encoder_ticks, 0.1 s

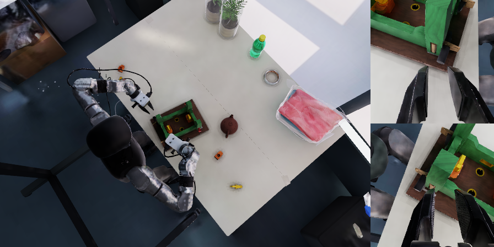R joints -28 -66 31 -31 23 21 64, 199 -64 94, -6 70 -72, 95 26 17, 24. L joints -1 87 -18 -25 -43 11 -48, 197 130 78, 15 -74 -66, -98 -19 -1, 23. Camera 107 -282 1257, 15 21 -97, 79 -61 -1
1724,1294,2397,1697,2306,2285,2773,24,2036,3033,1848,1761,1557,2169,1498,23

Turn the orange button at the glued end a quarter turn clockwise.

1486,1406,2527,1841,2173,2256,2931,24,2195,3061,1962,1788,1449,2076,1584,23
